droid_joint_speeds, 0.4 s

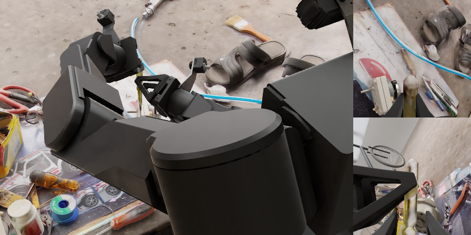R joints -25 -4 20 -56 -64 8 -3, 605 -6 150, 94 35 -2, 16 -48 -86, 29. L joints 58 -2 -47 26 68 -24 -48, 643 -12 168, 28 -69 -66, -53 -69 49, 11. Camera -296 421 945, 65 -37 -67, -49 -87 0

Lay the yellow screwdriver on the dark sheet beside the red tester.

[0.05, 0.14, 0.07, -0.30, 0.04, -0.33, 0.21, 0.71, 0.06, 0.00, -0.10, -0.19, -0.15, -0.22, 0.11, 0.93]
